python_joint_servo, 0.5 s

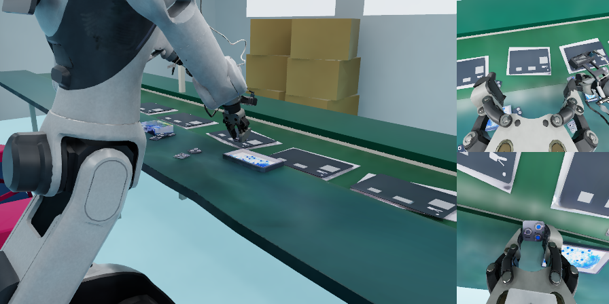R joints -44 -91 31 -67 -61 39 70, 458 46 40, 34 8 -94, 25 -97 1, 41. L joints 89 -85 -94 -127 79 -8 -63, 460 246 239, 82 -12 -56, -15 -99 -1, 121. Camera -422 -1025 428, 58 75 -30, 79 -61 0
right.servo_j([-0.772, -1.583, 0.543, -1.168, -1.064, 0.677, 1.216])
right.gripper.move(0.041)
left.servo_j([1.552, -1.485, -1.637, -2.214, 1.370, -0.133, -1.101])
left.gripper.move(0.121)

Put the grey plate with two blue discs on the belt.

right.servo_j([-0.685, -1.787, 0.649, -0.699, -0.998, 0.590, 0.964])
right.gripper.move(0.035)
